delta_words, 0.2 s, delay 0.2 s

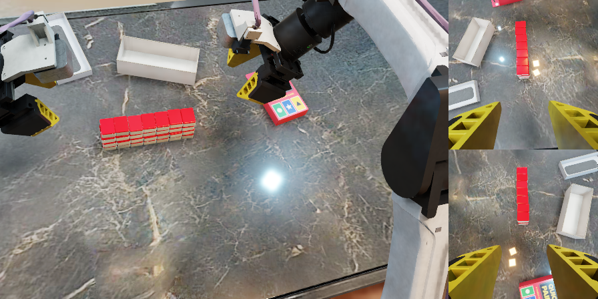R 114 548 424, -59 80 -14, -24 0 97, 56. L -156 545 349, 61 78 15, 23 1 -97, 56. Camera 693, 14 87 47, 99 -16 0

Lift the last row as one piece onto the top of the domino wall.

done
